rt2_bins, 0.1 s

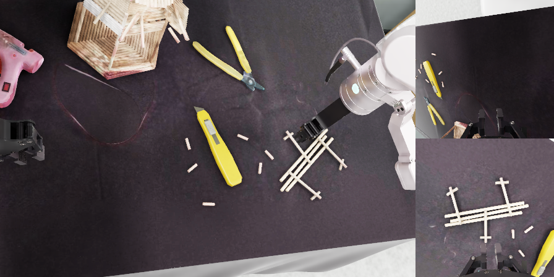R 418 -249 62, 1 0 -100, -51 86 -1, 14. L 381 177 89, 0 -57 -82, -1 82 -57, 18. Camera 159 184 709, 34 -35 -87, -13 -94 32

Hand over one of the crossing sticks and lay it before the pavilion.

0 126 126 116 129 129 127 208 128 128 128 128 128 128 189
